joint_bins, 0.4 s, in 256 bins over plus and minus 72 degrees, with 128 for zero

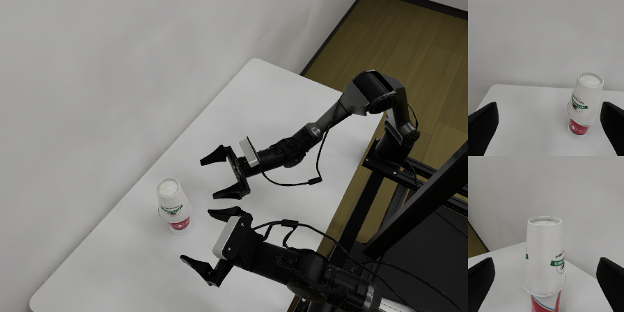R joints 51 125 -75 -1 -42 -1, 375 165 218, 61 79 -2, 79 -61 0, 99. L joints 6 41 -31 2 13 -3, 277 335 322, 94 9 -33, 10 -100 0, 98. Camera 103 502 935, 30 -49 -82, -85 -53 1

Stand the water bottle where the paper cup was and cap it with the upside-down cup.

128 128 127 128 128 128 254 128 128 128 128 128 128 255
